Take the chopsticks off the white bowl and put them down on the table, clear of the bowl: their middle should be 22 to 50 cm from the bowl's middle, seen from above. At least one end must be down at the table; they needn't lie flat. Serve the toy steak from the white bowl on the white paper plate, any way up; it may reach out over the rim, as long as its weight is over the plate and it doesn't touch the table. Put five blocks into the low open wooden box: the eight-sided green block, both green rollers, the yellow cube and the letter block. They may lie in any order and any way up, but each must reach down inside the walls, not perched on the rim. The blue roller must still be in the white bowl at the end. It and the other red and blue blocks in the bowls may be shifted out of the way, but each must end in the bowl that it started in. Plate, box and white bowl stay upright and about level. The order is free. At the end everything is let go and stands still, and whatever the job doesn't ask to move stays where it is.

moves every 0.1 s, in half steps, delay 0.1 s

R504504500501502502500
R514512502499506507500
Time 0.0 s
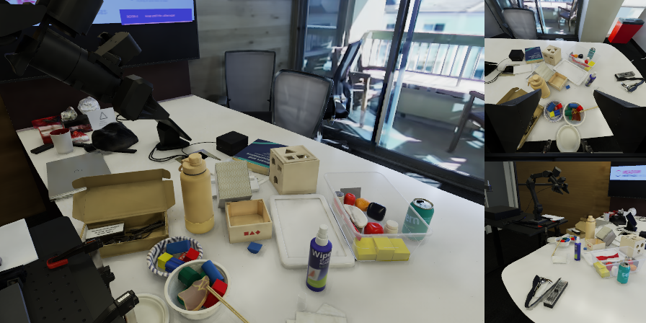C528 R462547381559563550565500424086

R531528504497512513500
R546542506498518519500
R561556505499524525500
R572570501498528530500
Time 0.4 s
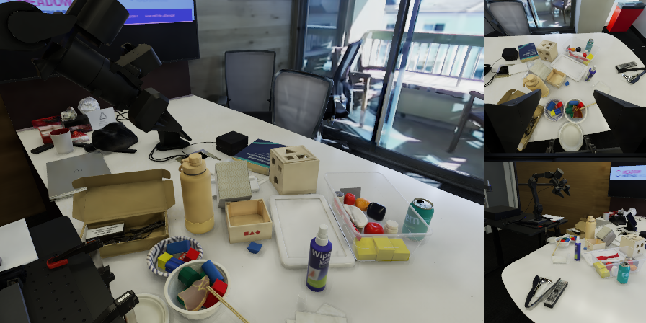C528 R470555382556571543555507417086

R579586495498532535500
R584600488497538538500
R585614481498542539500
R582628471498546539500
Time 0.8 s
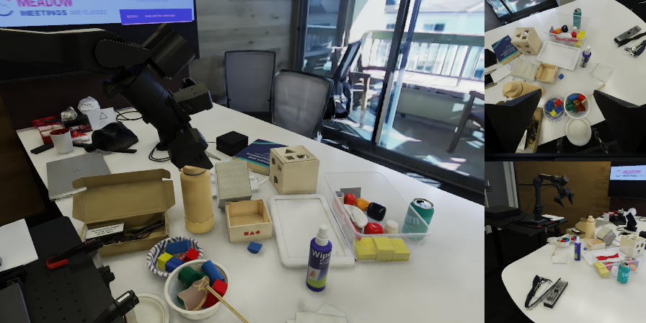C528 R487576379545585527529515405086

R577638462498548539500
R568644454495548539500
R557646446495548539500
R545646443496548536500
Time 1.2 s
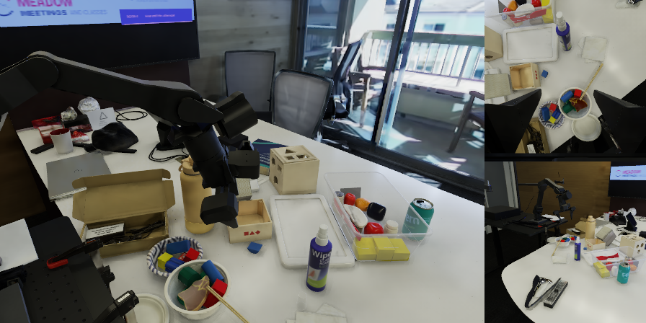C528 R500605370526596511491514401086

R533642442497546533500
R521634440495544530500
R512622444494540528500
R504604451494534523500
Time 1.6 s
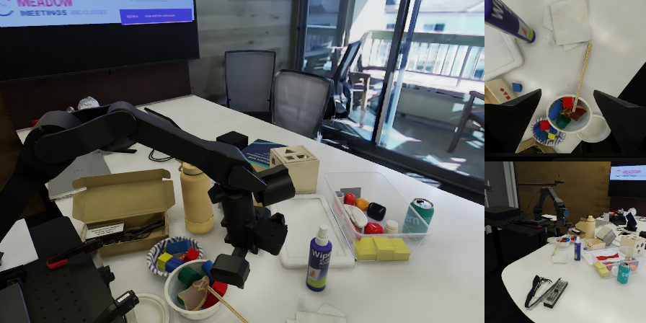C528 R504633358507600502459505409086

R497586459496526518500
R496562471497518513500
R498536483497512508500
R500512496
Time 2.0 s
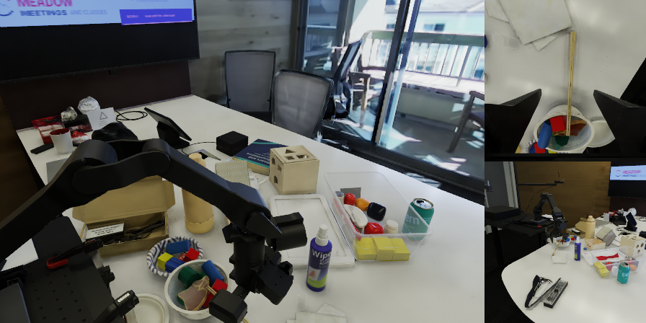C528 R503646351497600499447497416086

hold
hold
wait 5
R501502493500502500495
R503506487500504500495
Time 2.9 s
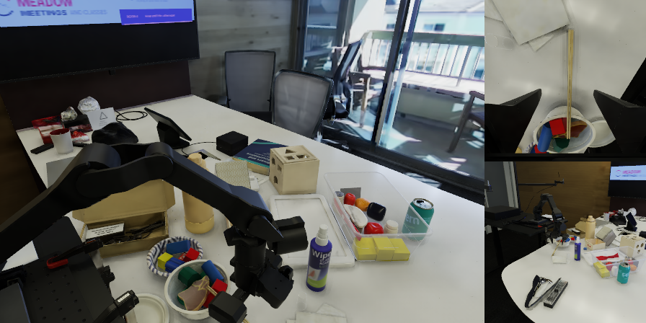C528 R503647350496600499446497416081

R502518490500502500490
R501526497500500500490
R498530501500500500490
R500528500500500500490
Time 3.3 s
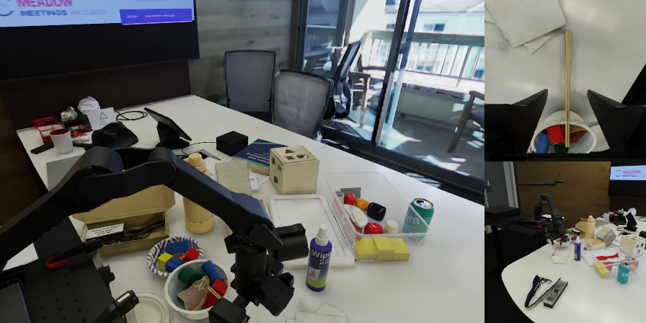C528 R503651350497600499445497417069

R500524500500500500490
R500520500500500500490
R499514498500500500490
R500508500500500500490
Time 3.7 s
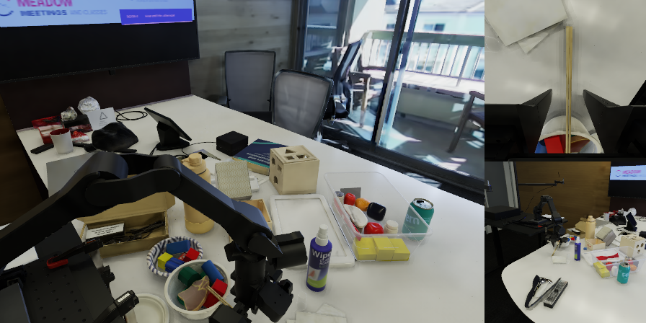C528 R503655350497600499445497417038

R498504501500500500490
R501500502500500500490
R500502500500500500490
R500500500500500500490
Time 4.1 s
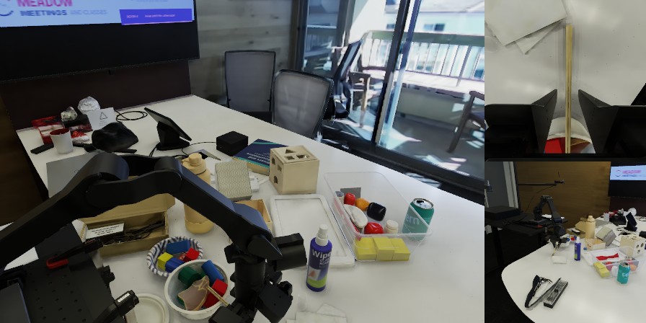C528 R503655349497600499445497417028

R499502498500500500490
R500500500500500500494
R500500500500500500490
R500500500500500500495
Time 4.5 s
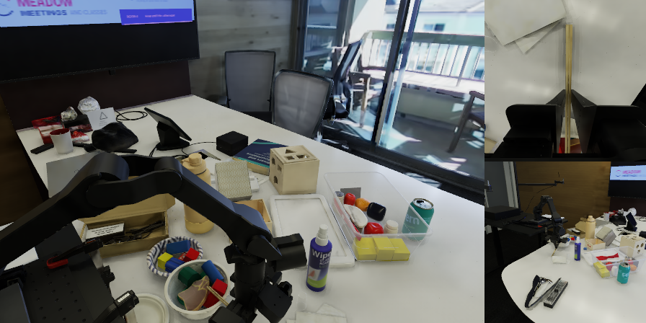C528 R503655349496600499445497417008

R502500499500500500495
R500500500500500500495
R500500500500500500495
R500500500500500500495
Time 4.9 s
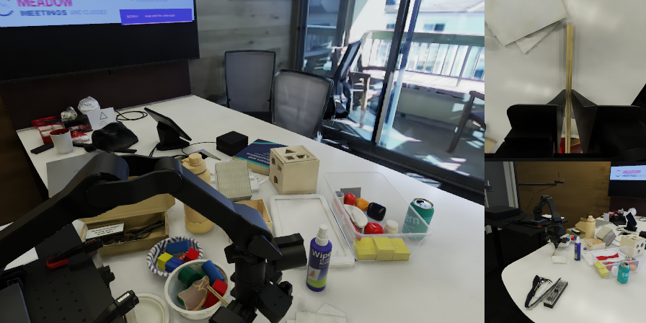C528 R503655349497600499445497417006

R500500500500500500495
R500488500500500500505
R500476500
R505472493
R509474486
R510476484
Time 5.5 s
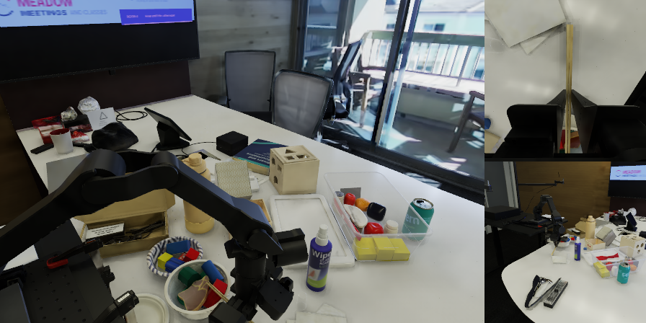C528 R504651348496600499445497417006

R509476482
R507482487
R504490495
hold
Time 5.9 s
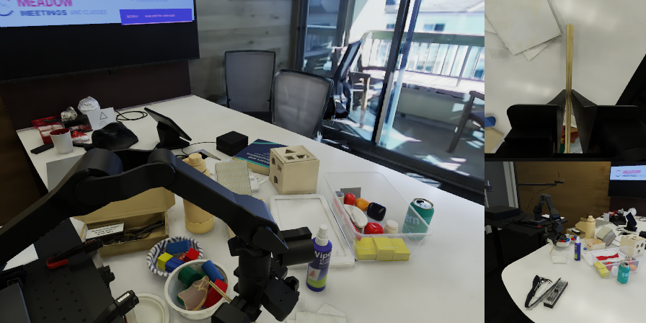C528 R505647346496600499445497417006

hold
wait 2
R503504492499502498500
R513514469495504491500
R521528440489508483500
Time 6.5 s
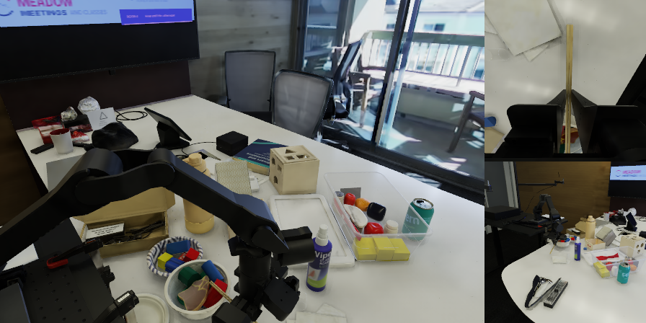C528 R506648344499600498444498417006

R525538413485512479500
R522540399481512476500
R517536394480514474500
R510528402481514476500
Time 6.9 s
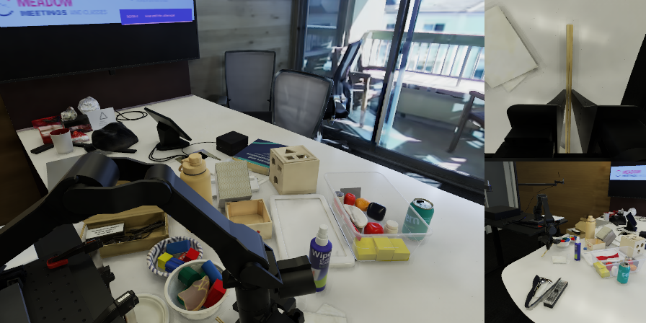C528 R511657323516597484436498423006

R504518421484512481500
R499510451490508489500
R497504481
R500500496
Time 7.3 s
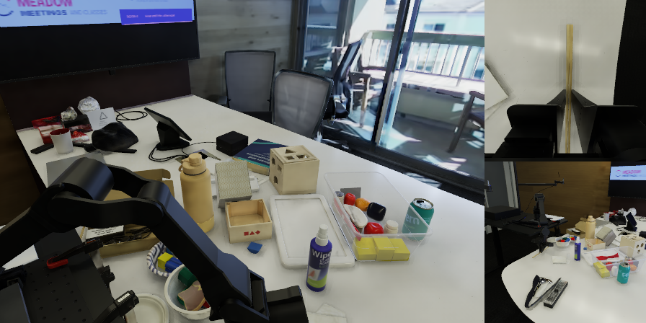C528 R511659314521595477432497427006

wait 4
R499504503
R496508502
R496510505
R493510504
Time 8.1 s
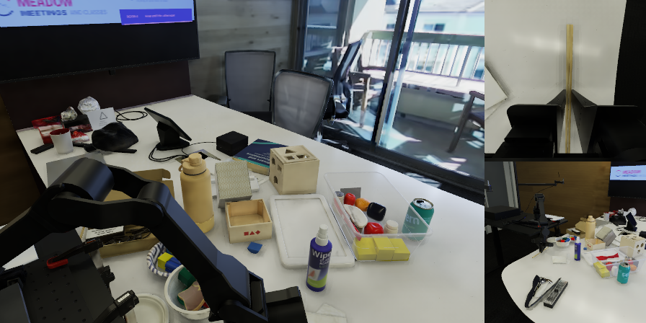C528 R510660315522595477433498426006

R496508505
R496510502
R498512501
R498508501
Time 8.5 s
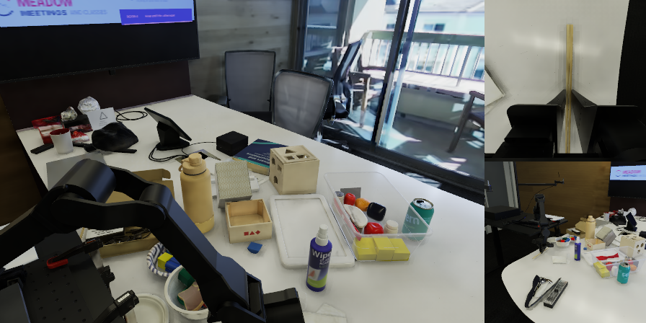C528 R510661315522595477433497426006

R500502500500500500522
R500500500500500500522
R499500498500500500514
hold
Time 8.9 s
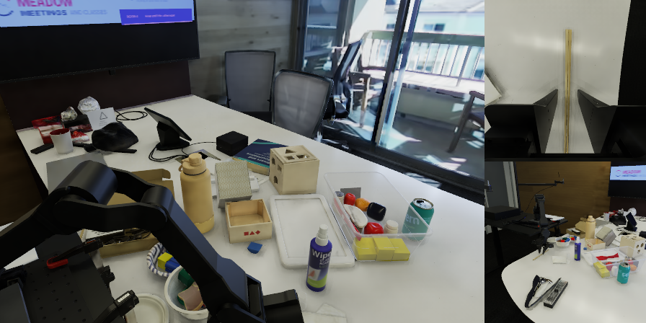C528 R510662315522595477433497426027

hold
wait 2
R499490503
R497480504
R499484503500500500516
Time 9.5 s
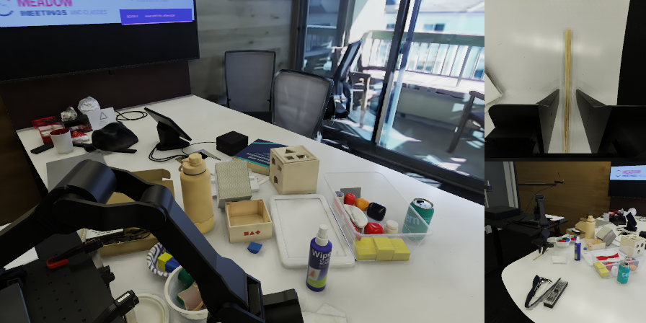C528 R510660315522595477433497426032

R501492502500500500517
R500498500500500500507
hold
hold
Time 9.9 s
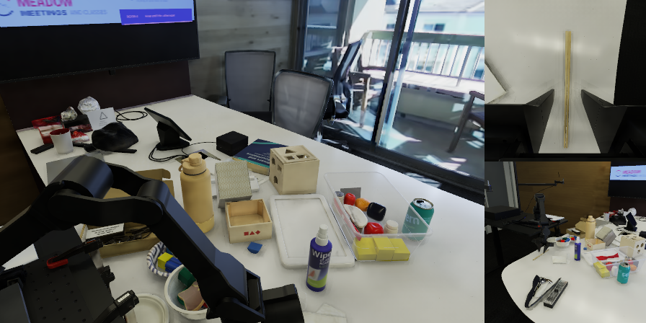C528 R509659316521595477433497426044

hold
R498492517501500497500
R486472564508498494500
R463448625517498489500
R433428667524498485500
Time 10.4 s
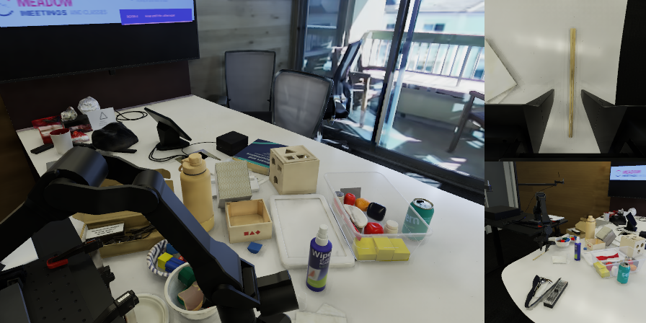C528 R506654327525595481433503426044

R400422685529496487500
R372424679533494490500
R353436655534494496500
R356448617531496500500
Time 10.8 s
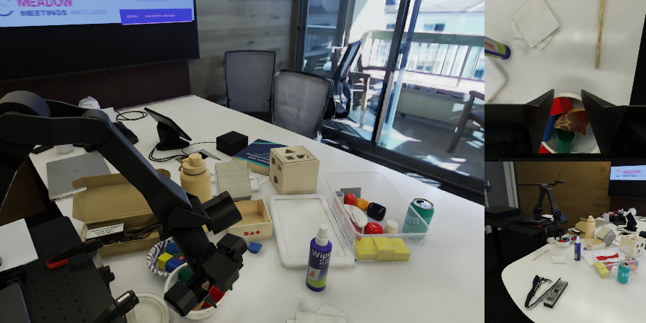C528 R483638362533594503436524427044

R378464578523498501500
R422480545514498502500
R468492517507500501500
R495498503
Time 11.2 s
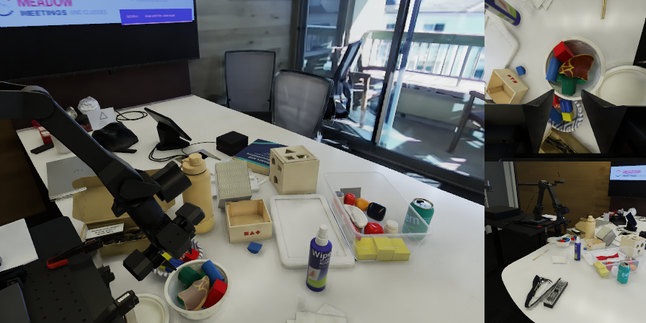C528 R466633373532594513437532429044

hold
hold
hold
R493510504501498502500
R487518509502496504500
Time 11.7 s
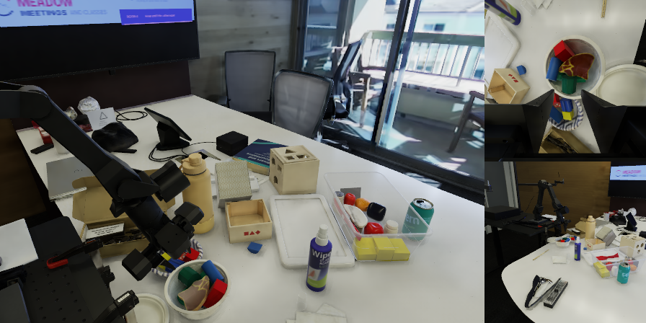C528 R466633373532594514437532429044

R483522511503496505500
R493524508
R503528505
R509530504
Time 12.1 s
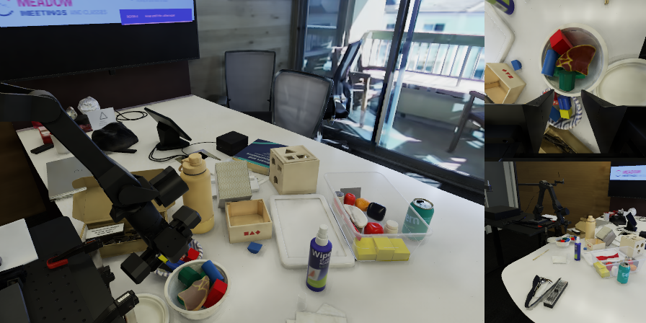C528 R464638375529594515437531429044

R512526505
R510526506
R506520503
R509520504
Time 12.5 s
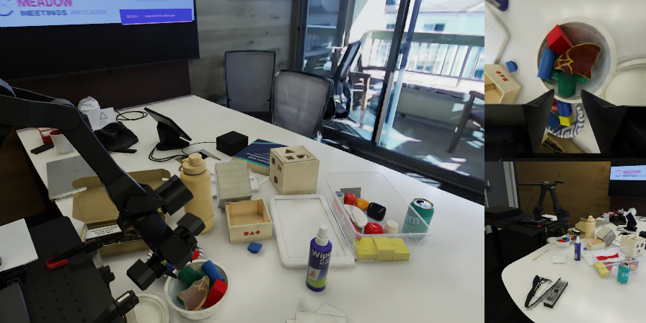C528 R466643376530594515437531429044

R510524506
R510528506
R510528506
R510526506
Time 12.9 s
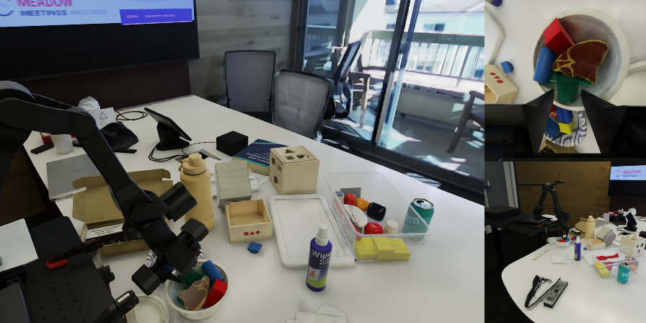C528 R467649377530594515437531429044

R508518503
R506512503
R505512502
R503508501500500500495
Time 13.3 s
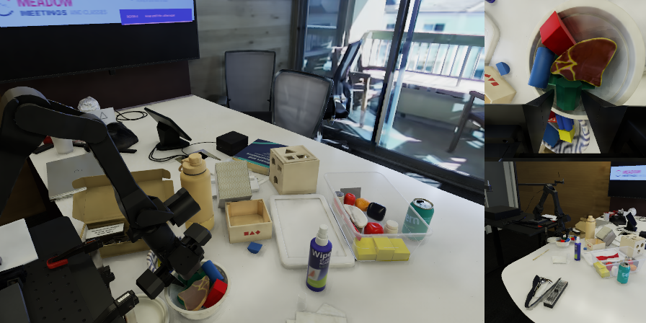C528 R469652377530594515437531429044

R500504500500500500495
R500500500500500500490
R500500500500500500490
R500500500500500500490
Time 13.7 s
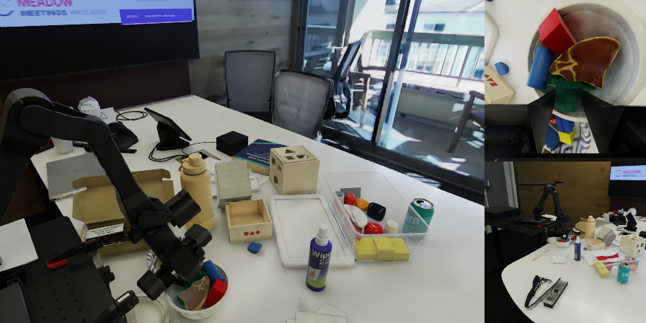C528 R469652377530594515437532429037

R500500500500500500490
R500500500500500500495
R500500500500500500495
R497488499500500500495
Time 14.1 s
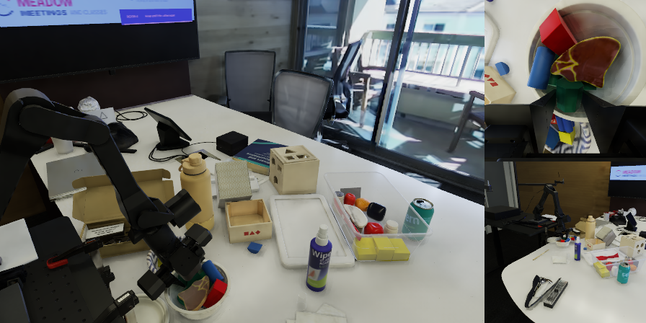C528 R469652377530594515437531429036

R496476497500500500505
R498482496
R498482501
R498476501
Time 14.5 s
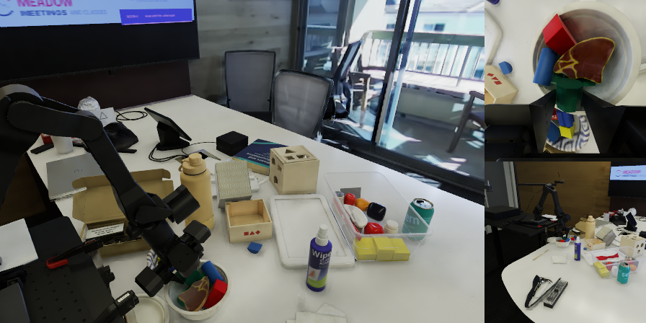C528 R468649377529594515437531429036

R500470500
R500470500
R497470499
R496470500
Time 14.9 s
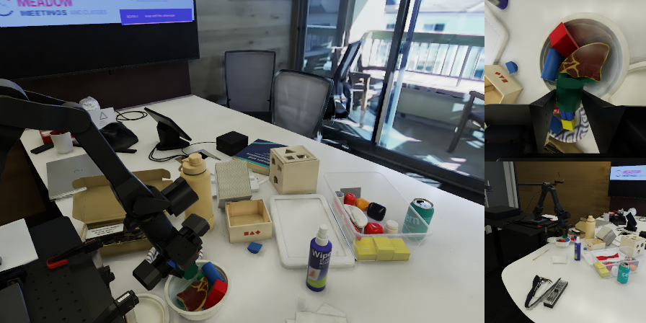C528 R468643377529594515437531429036

R497482499
R497482499
R495476498
R493470499
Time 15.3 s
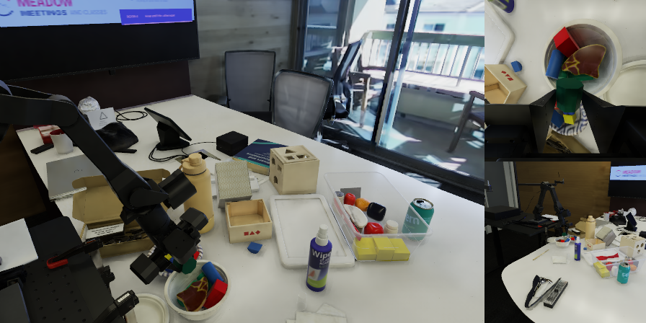C528 R467638377529594516437531429036

R496480500
R499494498
R500500500
hold
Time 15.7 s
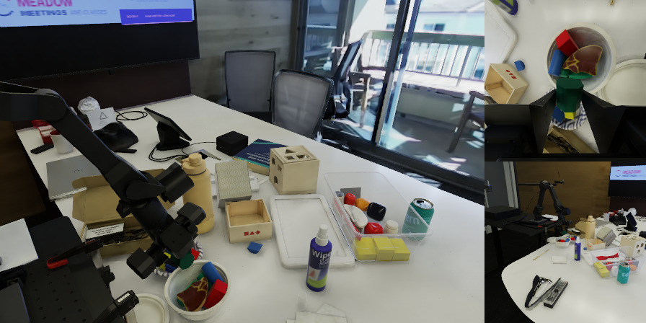C528 R466636377529594516437531429036

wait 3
R505498504
R514498513499494498500
R528496528499486494500
R543494543498480492500
R552494557497474490500
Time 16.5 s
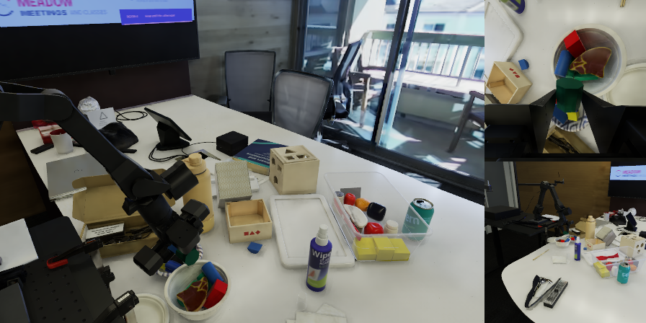C528 R471635382531593517444533424036

R562492567496470488500
R566494576494466485500
R569494581494462483500
R570496588493458481500
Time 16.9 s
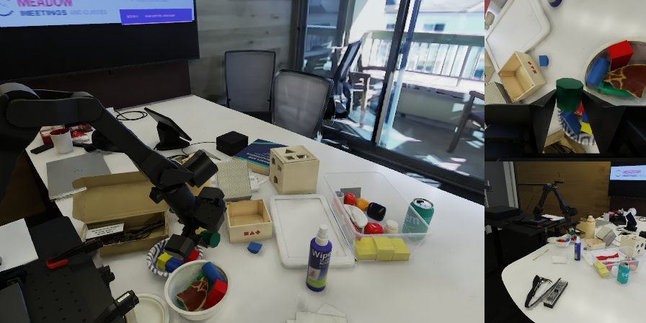C528 R484635397535591522466534412036

R569498590492458480500
R567500591493458479500
R564502589493456479500
R557502588491456478500
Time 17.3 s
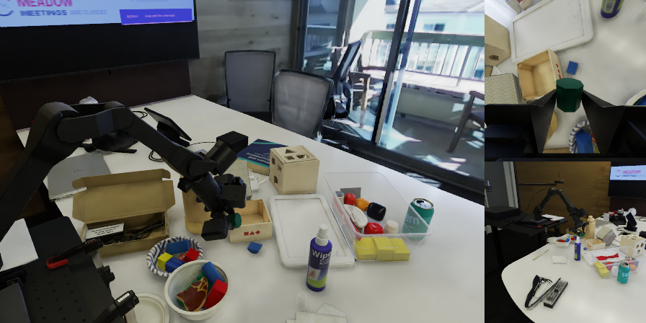C528 R497635415540587529499533405036

R551506582490460476500
R542506577491462478500
R540506569491464478500
R532508562492466480500
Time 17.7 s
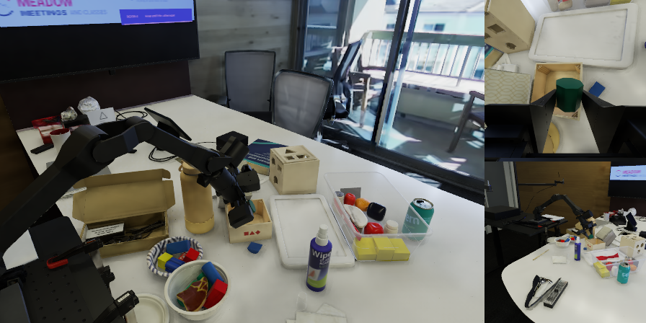C528 R507638431544582536532523408036

R525508552493470481500
R518508543494474483500
R513506534494480485500
R508504525497486490500
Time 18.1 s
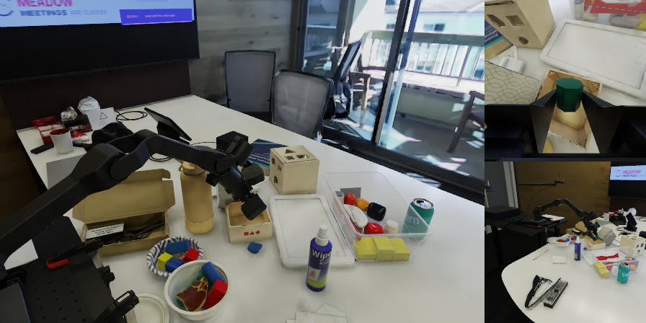C528 R510639439546579541549516414036

R506502515497492495500
R503502505
hold
hold
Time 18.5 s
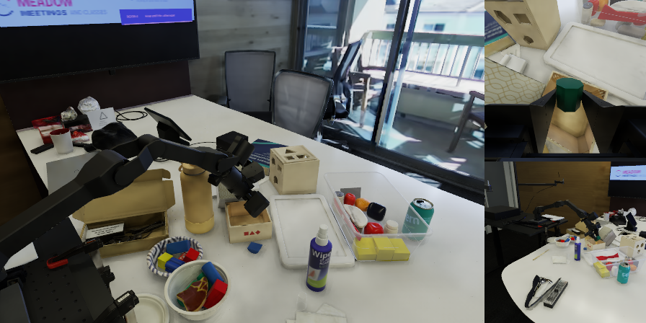C528 R511640441546579541552514416036

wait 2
R500510504502498499500
R501522506
R500532504502498499500
R499534503
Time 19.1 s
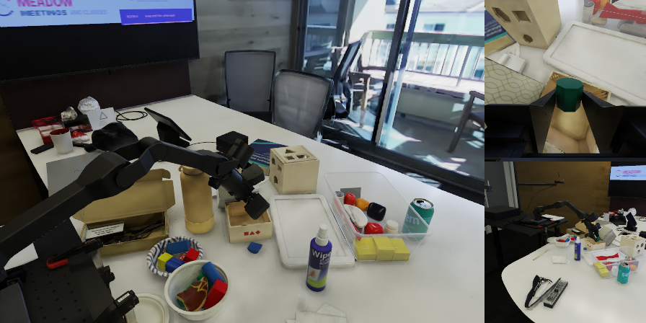C528 R511644441546578542553514416036

R500530504502498499500
R498530505502496499500
R500528504
R499528503502498499500
